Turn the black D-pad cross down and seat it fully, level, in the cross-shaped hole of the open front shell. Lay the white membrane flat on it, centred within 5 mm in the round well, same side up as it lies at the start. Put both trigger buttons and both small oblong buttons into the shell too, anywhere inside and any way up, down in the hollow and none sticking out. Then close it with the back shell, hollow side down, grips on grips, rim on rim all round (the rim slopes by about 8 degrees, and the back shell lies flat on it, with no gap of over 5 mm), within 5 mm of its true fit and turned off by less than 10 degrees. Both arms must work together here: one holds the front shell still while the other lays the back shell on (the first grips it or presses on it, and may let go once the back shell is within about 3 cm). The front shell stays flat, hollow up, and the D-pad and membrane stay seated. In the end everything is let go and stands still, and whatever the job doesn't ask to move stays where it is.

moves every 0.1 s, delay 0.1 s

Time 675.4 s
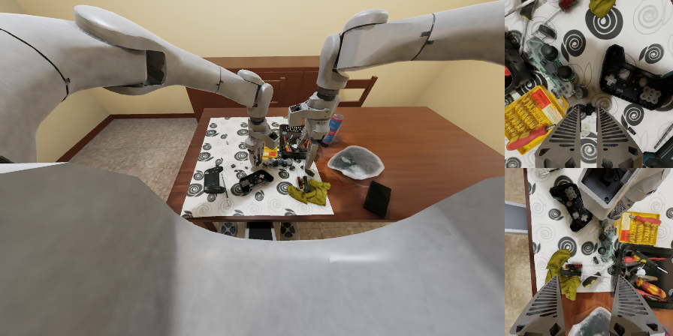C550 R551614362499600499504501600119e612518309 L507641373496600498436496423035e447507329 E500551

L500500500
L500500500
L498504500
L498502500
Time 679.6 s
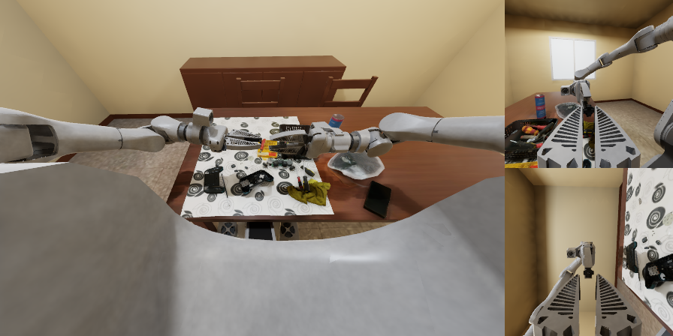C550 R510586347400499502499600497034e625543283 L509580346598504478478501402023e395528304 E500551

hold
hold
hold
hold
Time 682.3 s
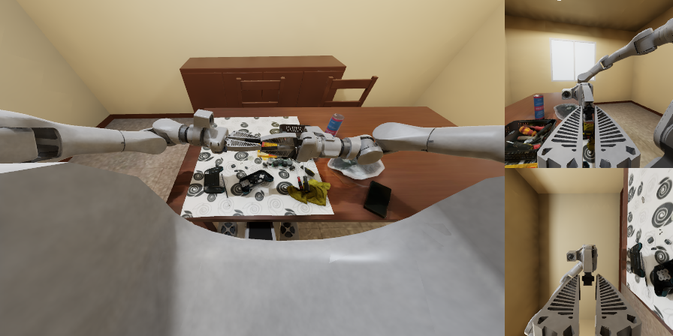C550 R503587347400497507497600497034e626545281 L509580346598503478478500402023e395530304 E500551

R499500500500500500485
R500500500500500500492
hold
hold
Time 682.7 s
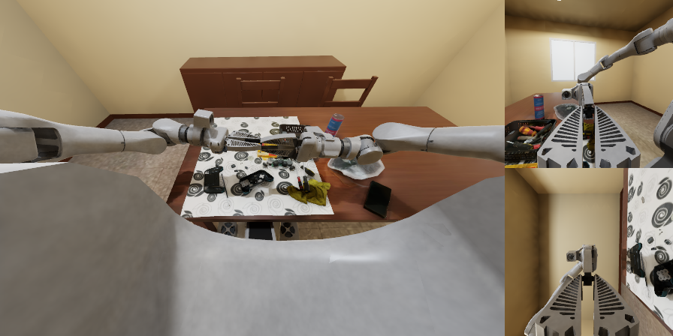C550 R503587347400497507497600497024e626545281 L509580346598503478478500402023e395530304 E500551

hold
R500500500500499500506
hold
hold
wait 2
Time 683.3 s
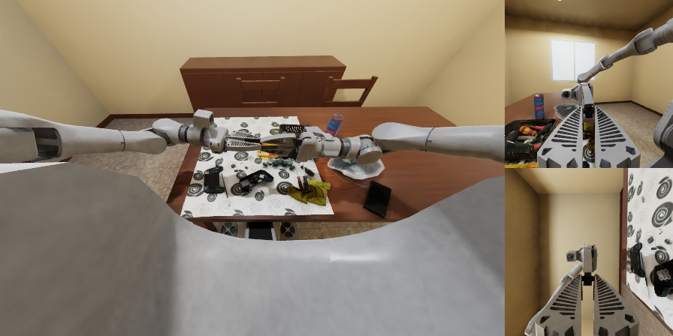C550 R503587347400497506497600497024e625545281 L509580347598503478478500402023e395530304 E500551

L500500500500500500514
L500500500500500500514
L500500500500500500511
hold
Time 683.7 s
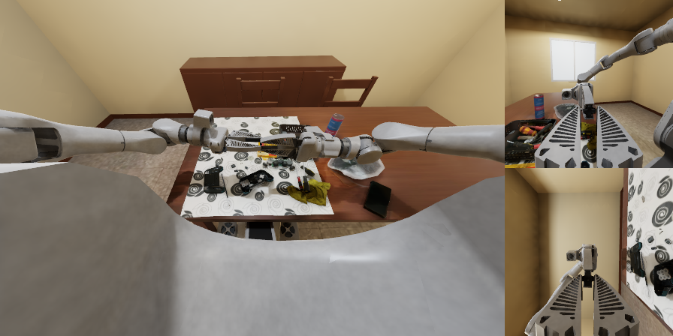C550 R503587347400497506497600497024e625545281 L509580347598503478478500402036e395530304 E500551

hold
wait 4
L497500500
L495500500
L485500501500498499500
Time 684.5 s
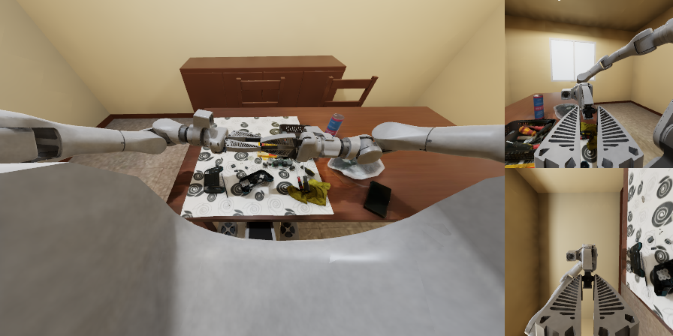C550 R503587347400497506497600497024e625545281 L507580346598503478478500402036e394529302 E500551

L475500502501496499500
L463500502501491499500
L456500502501487499500
L462500501500488499500
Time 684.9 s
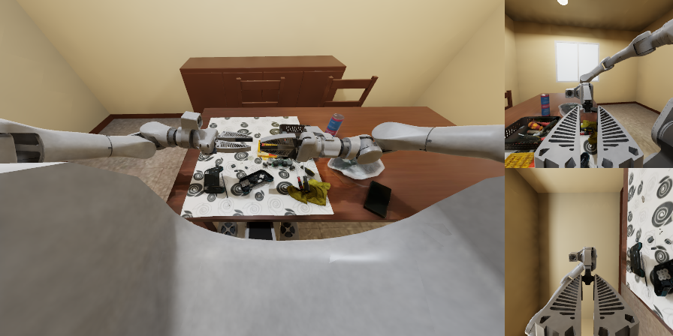C550 R503587347400497506497600497024e625545281 L496579347599502488488501401036e390529297 E500551

L472500501500491499500
L486500501500495499500
L494500501
hold
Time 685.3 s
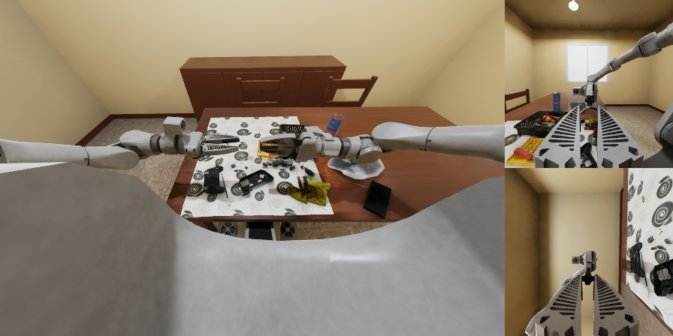C550 R503587347400497506497600497024e625545282 L489580347600501496496501400036e386527290 E500551

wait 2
R501503500503497498500 L493502504500500505500
R502506501507494496500 L488505507500500510500
R504509503513488492500 L476511516500500521500
R505513504518482489500 L466514522500499529500
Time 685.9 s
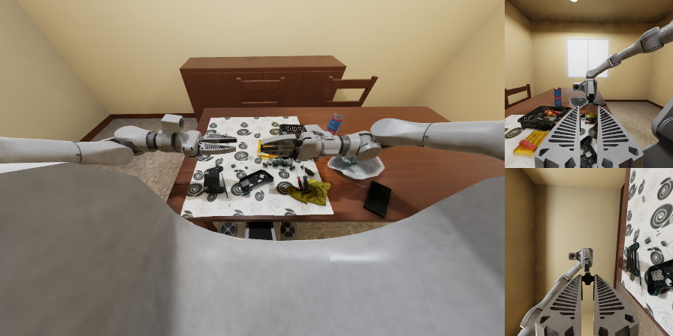C550 R504591346400504496504600507024e622544287 L485584349599516494494499400036e384522287 E500551

R505513506520480488500 L459511529501498532500
R504513506521479488500 L458511529501498533500
R505513506521479488500 L460513528500498533500
R504512507521479489500 L462513526500499533500
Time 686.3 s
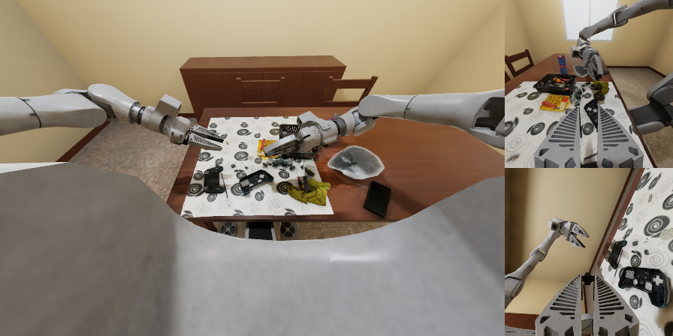C550 R509599348410530469516590542024e613540302 L467593360578563496498497400036e382508284 E500551

R504513506521479489500 L469518526500499533500
R504513506522478488500 L477521526500499533500
R503514506522478488500 L482525526500500533500
R502514505522478489500 L484526526500500533500
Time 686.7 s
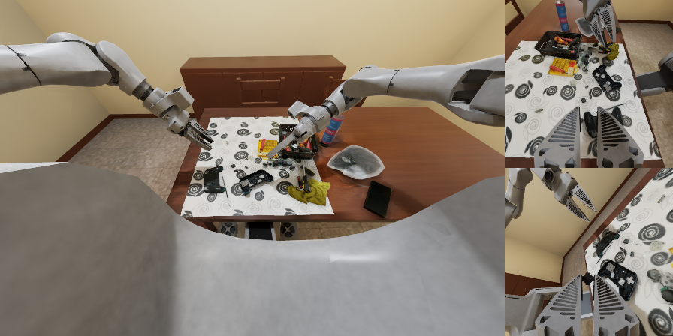C550 R512606350426553459515573567024e606535311 L457604369546589497501496400036e387502291 E500551

R498516504521478488500 L486526524499500532500
R494517504521478488500 L487525524499500532500
R491518504522478488500 L491518520500501524500
R491519503521478488500 L496511515501501516500e538486530
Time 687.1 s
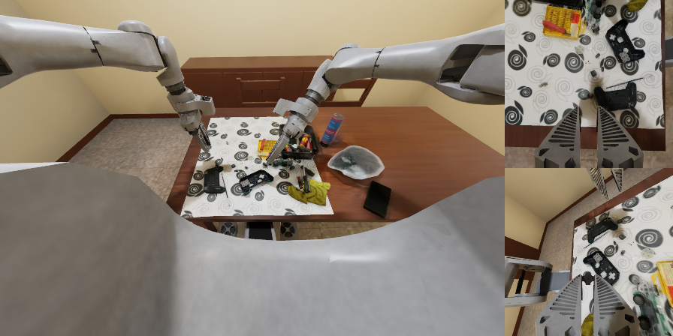C550 R512614353451577459502548588024e599527318 L451616377507600495502495400036e400498308 E500551

R491520503521478488500e482473513 L497505508501500508500e523485515
R491520504521477488500e481472513 L501495509502500503500
R490516507522477488500 L500494506
R490518505522477488500 L499498502
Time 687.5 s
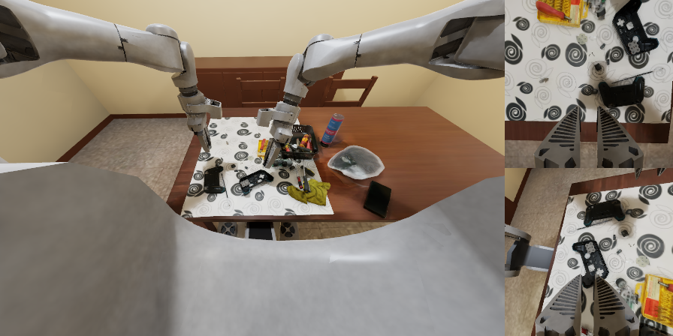C550 R509622355477594474480521596024e592519322 L450617379500600496502496400036e408494314 E500551

R492520502520479488500
R492520502519479488500 Le506490501
R494522501514485491500 Le507489502
R495522499508490495500 L502494506
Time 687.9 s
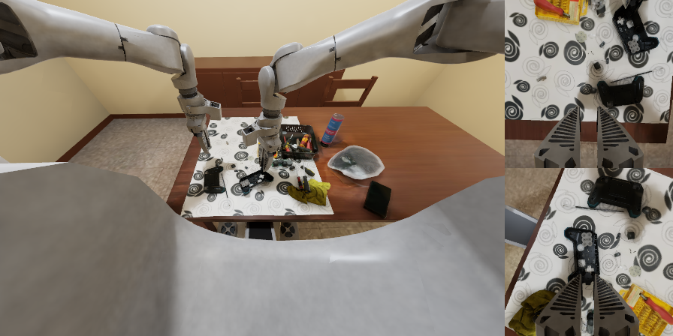C550 R507630357497600496457502590024e584515326 L449617379499600496503496400036e408493314 E500551

R498518499504496498500
R499515496 L499502498
R500509497 L499502499
R501505497 Le504494501
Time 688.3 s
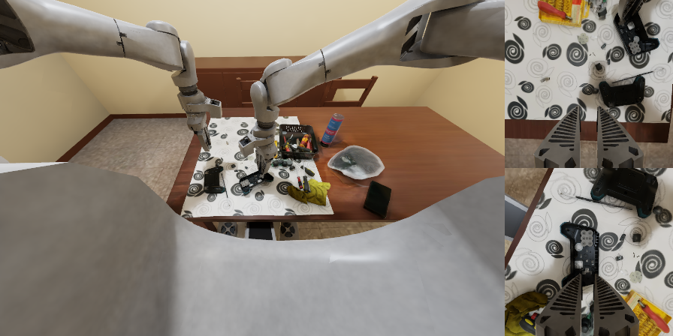C550 R506635357499600500454500589024e581517326 L450617379499600496503496400036e409491314 E500551

R500502499 Le504494501
R500502499 L501497502
R501502499 L500500500
R501502499
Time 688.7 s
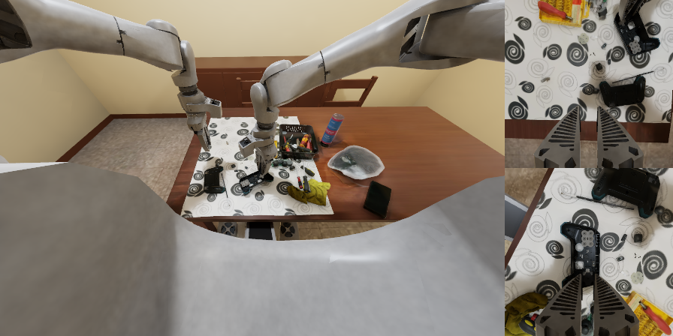C550 R506636357499600500454500589024e581517326 L450617379499600496503496400036e410490314 E500551

hold
hold
hold
hold
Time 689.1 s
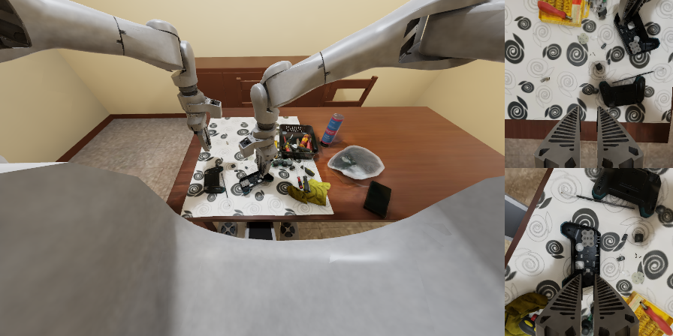C550 R507636357499600500454500589024e581517326 L450617379499600496503496400036e410490314 E500551

R500503500
R500505500
R499507499
R499507500
R500506500
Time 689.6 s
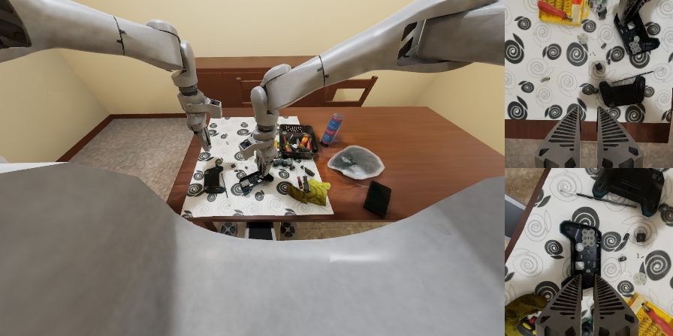C550 R507638357499600500454500589024e581518326 L450617379499600496503496400036e410490314 E500551

R499505500
R499504500
R499503500
R499502500
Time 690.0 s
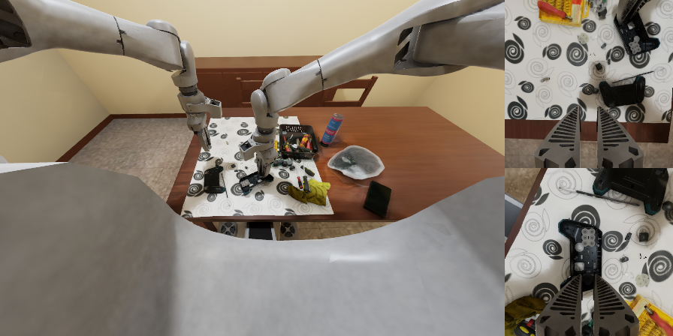C550 R507640357499600500454500589024e581520326 L450617379499600496503496400036e410490314 E500551

R499502500
hold
hold
hold
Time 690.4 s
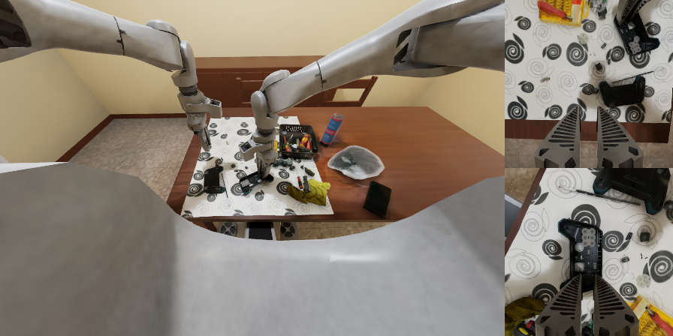C550 R507640357499600499454500589024e581520326 L450617379499600496503496400036e410490314 E500551

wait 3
R500500500499500500514
R500500500499500500506
hold
hold
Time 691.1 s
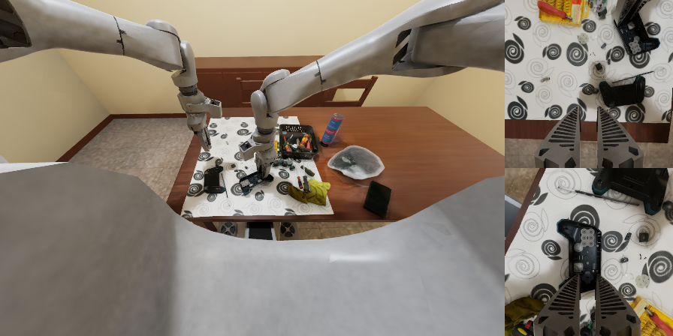C550 R506640357499600499454500589031e580520326 L450617379499600496503496400036e410490314 E500551

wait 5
R500497500
R500493500
R500494501
R499496501
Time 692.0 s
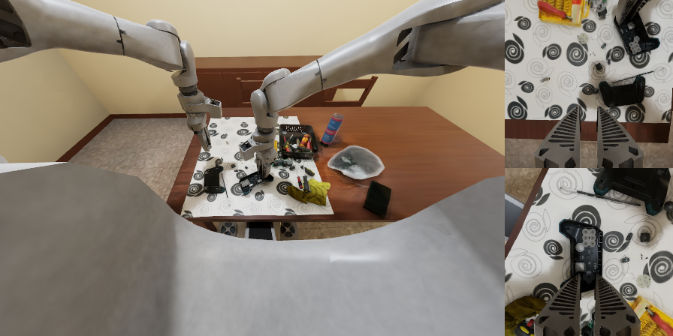C550 R507640357499600499453501588030e581519326 L450617379499600496503496400036e410490314 E500551

R499497501
R499498501
R499498501
R498498500
R498498500
hold
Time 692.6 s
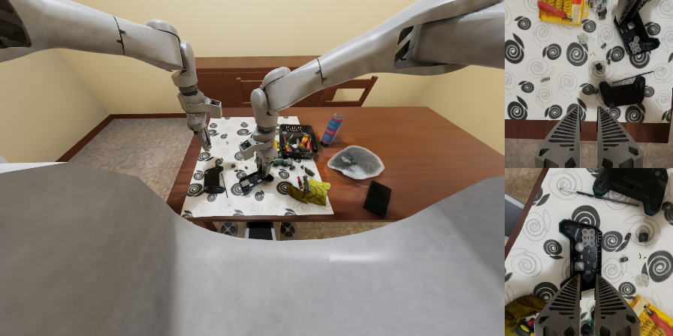C550 R507639357499600499453501588030e581519326 L450617379499600496503496400036e410490314 E500551

hold
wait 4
R501500500500500500478
R501500501500500500478
R500500501500500500492
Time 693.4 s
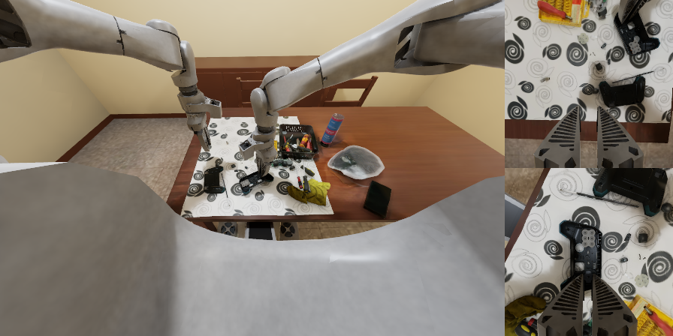C550 R507639357499600499453501588003e581519326 L450617379499600496503496400036e410490314 E500551

R500500500500500500505
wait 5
R500503500
R500505501
R500506501
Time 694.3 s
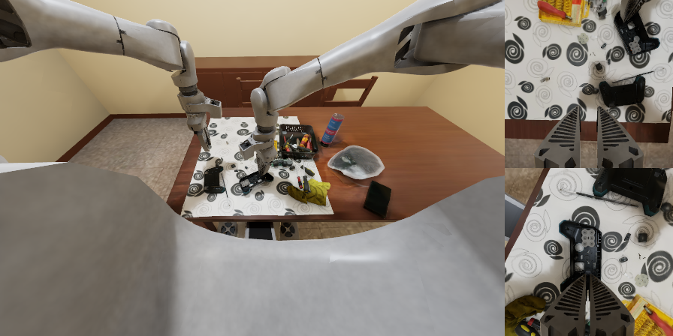C550 R507639357499600499454501589004e581519326 L450617379499600496503496400036e410490314 E500551

R500506500
R500505500
R500504500
R500503500
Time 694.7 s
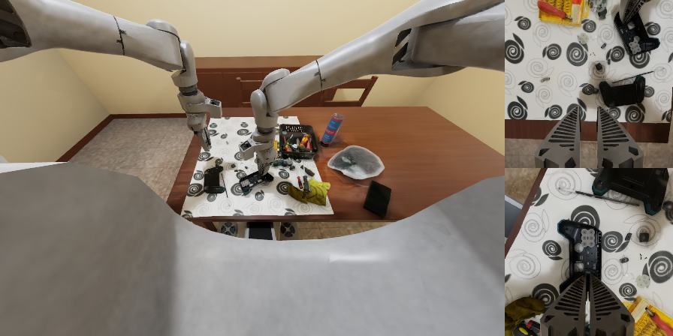C550 R506640357499600498454501589004e580520326 L450617379499600496503496400036e410490314 E500551

R501503501
R501504501
R501504501
R500503501
R500503501
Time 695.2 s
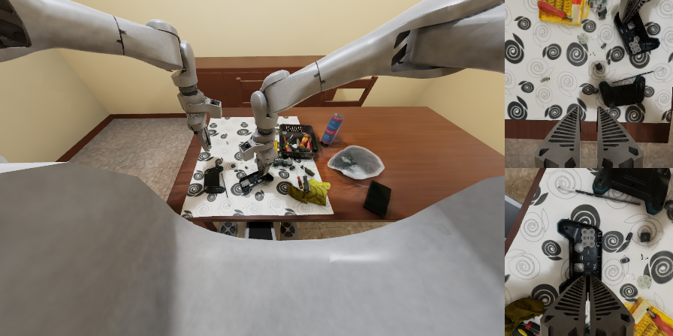C550 R506641357499600498454501589004e580520326 L450617379499600496503496400036e410490314 E500551

R500503501
R500500500
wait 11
R500499501
R501498502
R501498501
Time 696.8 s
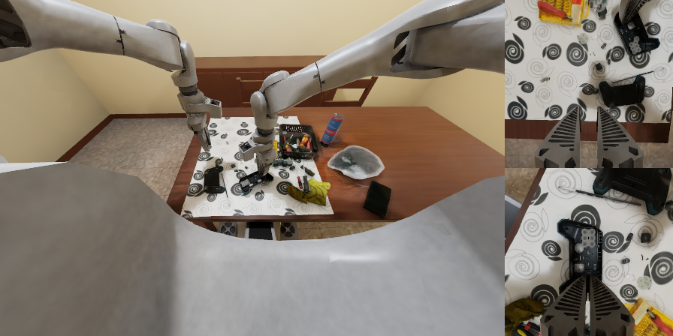C550 R506641357499600499454501589004e580520326 L450617379499600496503496400037e410490314 E500551

R500500500
hold
R500501500
R500502500
R500502499
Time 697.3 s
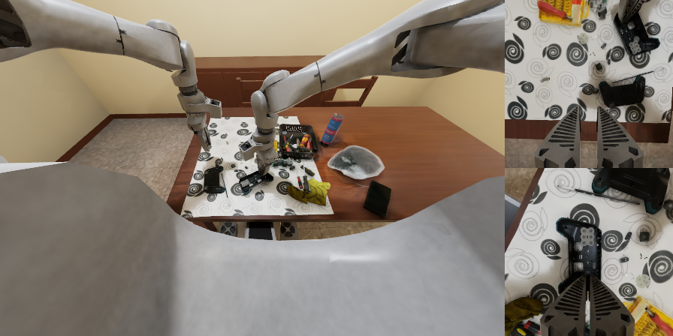C550 R507641358499600499454500589004e580520326 L450617379499600496503496400037e410490314 E500551

R499502498
R499502498
R499502499
R500503499
R500503499
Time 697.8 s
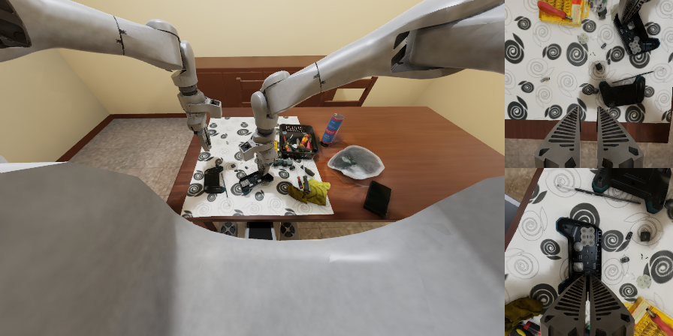C550 R507642357499600499454501589004e580521326 L450617379499600496503496400037e410490314 E500551

R499502500
R499502500
R499502500
R499502499
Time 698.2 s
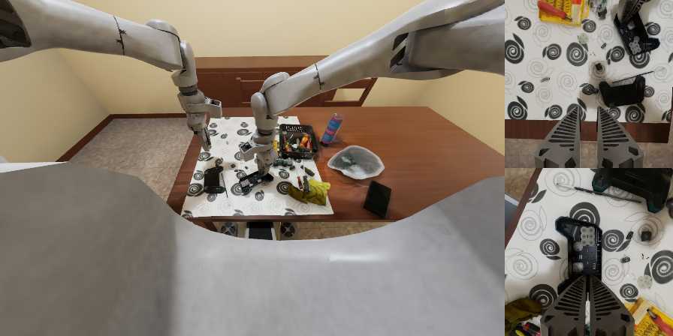C550 R507642357499600499454501589004e580520326 L450617379499600496503496400037e410490314 E500551

R499503499
R500503499
R500500500
hold
R500499500
R500499499
hold
R500494500 L500500500500500500505
R500490500 L500500500500500500505
R504480499 L510502502
R507473498 L520505503
R524471499500504500500 L539512504
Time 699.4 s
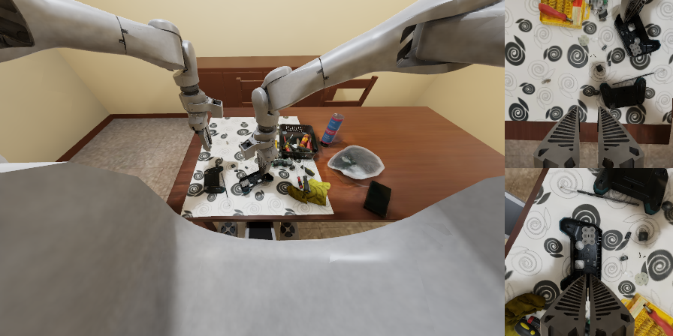C550 R508636357499600499453501588004e584517325 L454617380500600497502497400040e414491316 E500551

R539473499500506500500 L553517505
R552476498500506500500 L561521504
R556477498500507500500 L561524503
R556476499500507501500 L562526503
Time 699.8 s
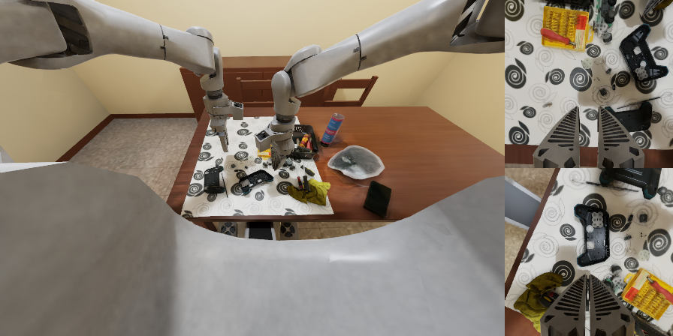C550 R527627356500600499460501592004e598509319 L476623384500600497503497400040e429496324 E500551

R556475500500506501500e548490465 L562527503
R555475500501506501500e544492463 L552527502
R554478499500507501500 L542528500
R539482501501505501500 L523523499
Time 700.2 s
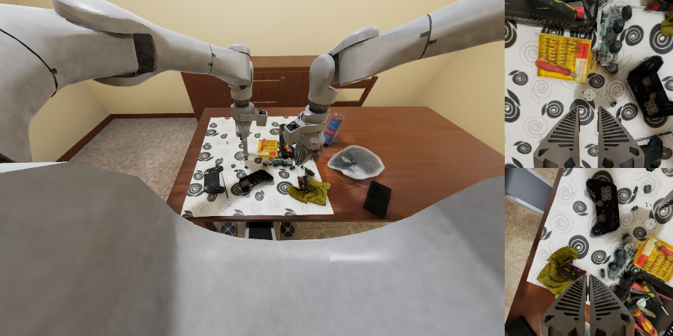C550 R552619355499600498468501595004e615505305 L497634385499600496503496400040e446505329 E500551

R525486502501503501500 L510517498
R511492500 L502508500
R503496501 L500503501
L500501501
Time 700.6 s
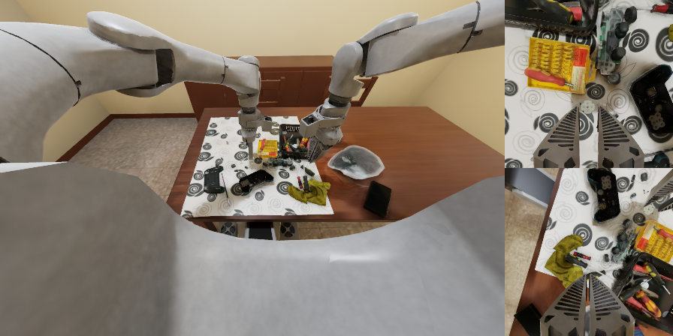C550 R557616356499600499470500595004e620504300 L499637385499600496503496400040e451508329 E500551

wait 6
L500502501
L501505501
L501507501
L500507500
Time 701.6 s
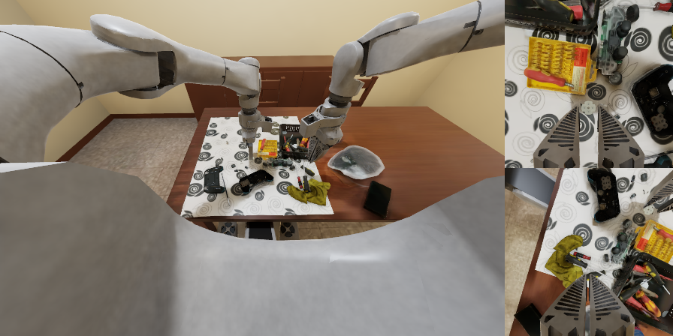C550 R557616356499600499470501595004e620504300 L499639385499600496503496400040e451509329 E500551

L500505500
L500504500
L500503501
L500502501
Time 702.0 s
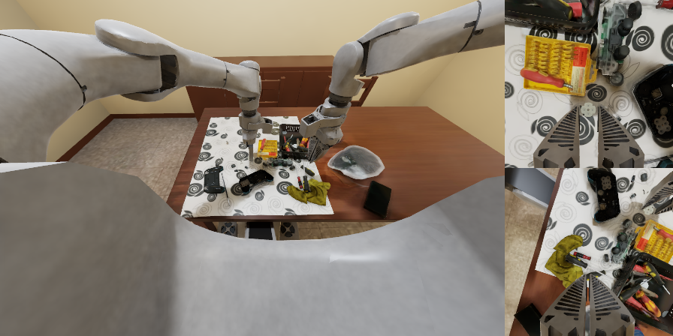C550 R557616356499600499470501595004e620504300 L499640385499600496503496400040e452510329 E500551

L499502500
L499502500
L499502500
L499502500
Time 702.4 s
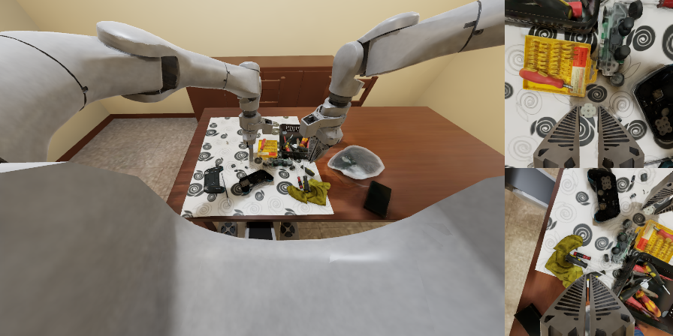C550 R557616356499600499470501595004e620504300 L500641385499600496503496400040e452511329 E500551

L499502501
hold
hold
hold
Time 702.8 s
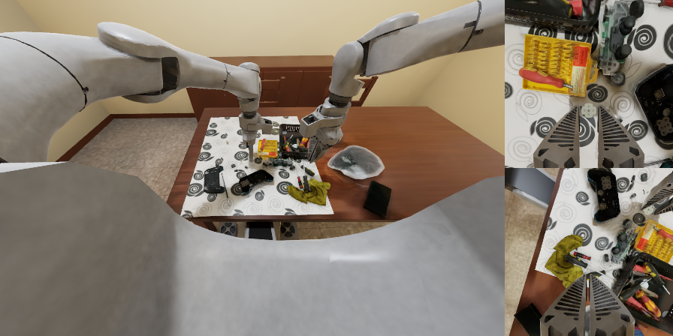C550 R557616356499600499470501595004e620504300 L499641385499600496503496400040e452511329 E500551

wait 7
L500501500
hold
hold
hold
hold
hold
L500501499499500500482
L500501499499500500482
L500501499500500500491
L500501499500501500494
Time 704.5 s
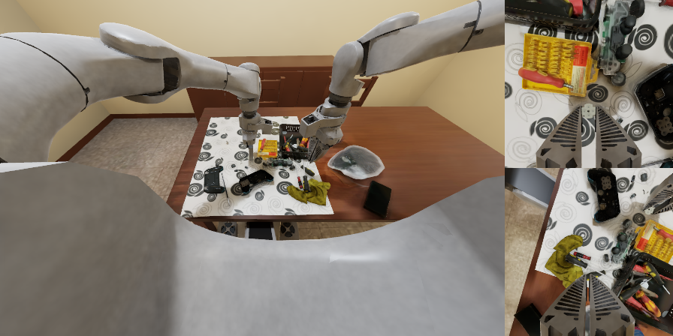C550 R557616356499600499470501595004e620504300 L499641385499600496503496400029e452511329 E500551

L500501499500500500494
L500501499500500500494
L500501499500500500504
hold
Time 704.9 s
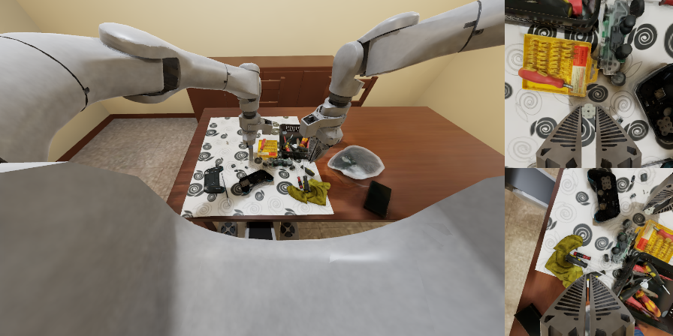C550 R557616356499600499470501595004e620504300 L499641385499600496503496400029e452511329 E500551

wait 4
L500495499
L500489499
L504480489499494500500
L508475479499488500500
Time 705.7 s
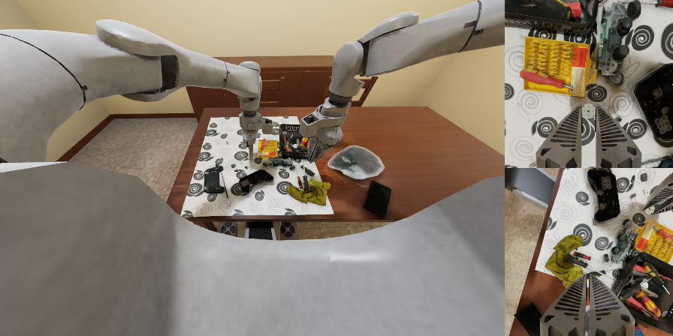C550 R557616356499600499470501595004e620504300 L500638384499600496505496400029e451510329 E500551

L516481462500481500500
L520489447500475501500
L516502436497475502500
L521498438499473502500e511484499
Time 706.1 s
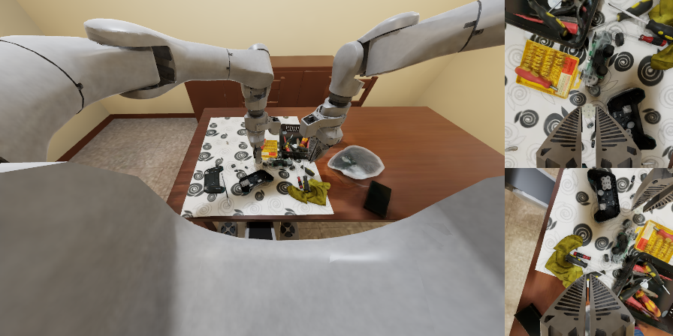C550 R557616356499600499470501595004e620504300 L508634369503600495529495404029e449508329 E500551

L519496447500477502500e511483498
L514497452500479503500e512483498
L510495465500484503500e510485498
L505494477500488503500e507489499
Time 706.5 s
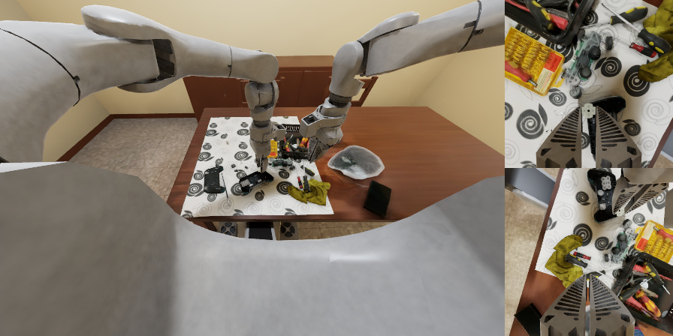C550 R557616356499600499470501595004e620504300 L512635358502600495544495410029e451505329 E500551

L501494490501493502500
L501496500
L502498500
hold
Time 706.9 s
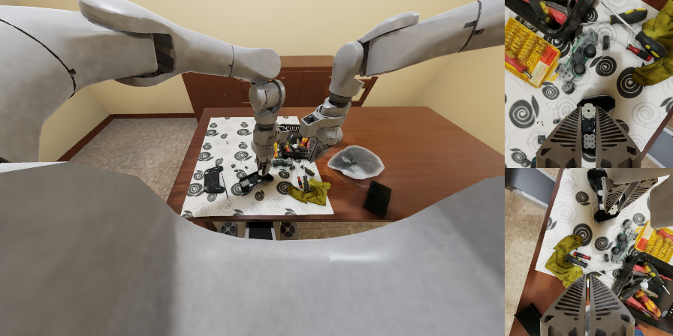C550 R557616356499600499470501595004e620504300 L512634356501600496547496412029e452503329 E500551

hold
hold
hold
hold
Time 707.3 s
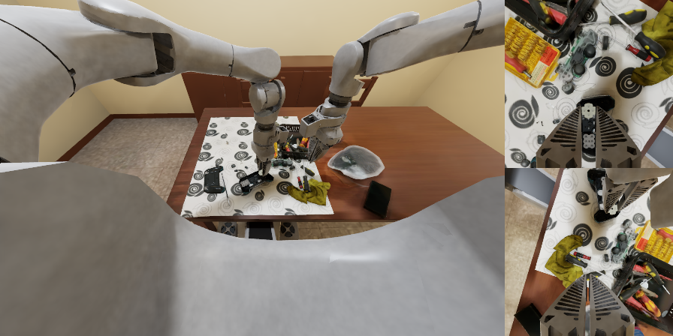C550 R557616356499600499470501595004e620504300 L512634356501600496548496412028e452502329 E500551

hold
L499502500
L499505500
L499507501e508494499
L498508501e510491498
L502503504
L502503503
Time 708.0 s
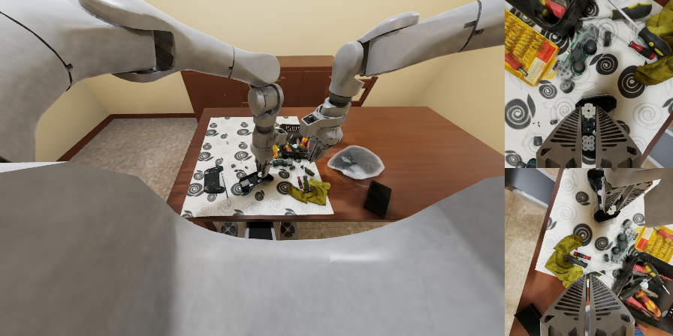C550 R557616356499600499470501595004e620504300 L511637356501600496548496412028e454501328 E500551

L501504501
L500504500e510492498
L500503500e510491498
L504497503
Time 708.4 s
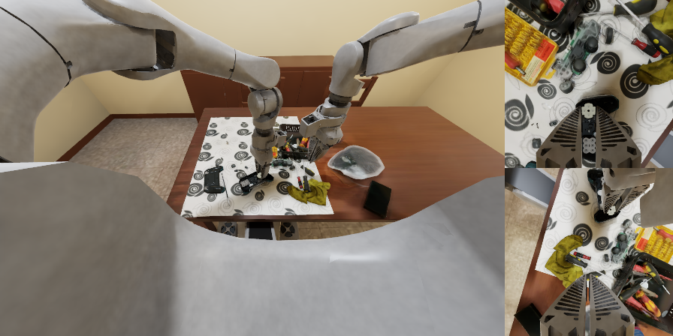C550 R557616356499600499470501595004e620504300 L511639357501600496548496412028e455500328 E500551

L502499500
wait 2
L501500499
L501500498
hold
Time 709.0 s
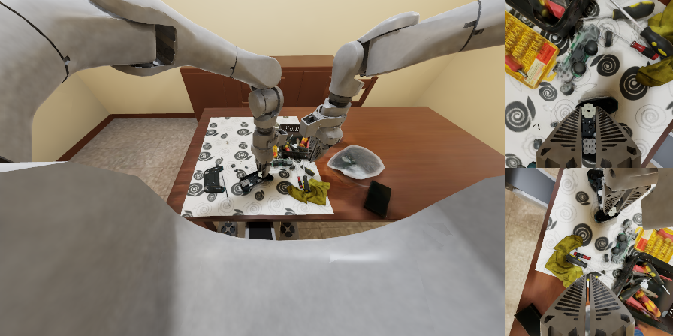C550 R557616356499600499470501595004e620504300 L512638356501600496548496412028e457499328 E500551

Le505496499
Le505496499
L502498501
hold
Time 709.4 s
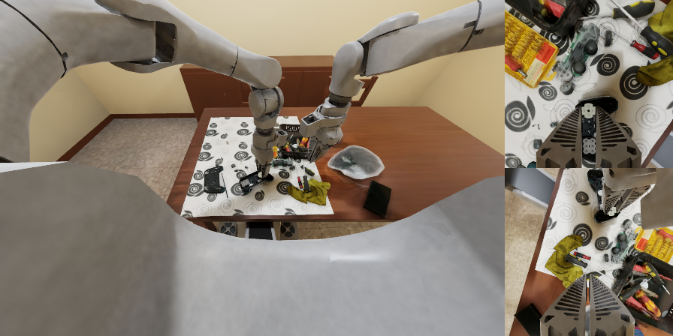C550 R557616356499600499470501595004e620504300 L512638356501600496548496412028e457498327 E500551

hold
hold
L500501499499500500514
L500500500500500500505
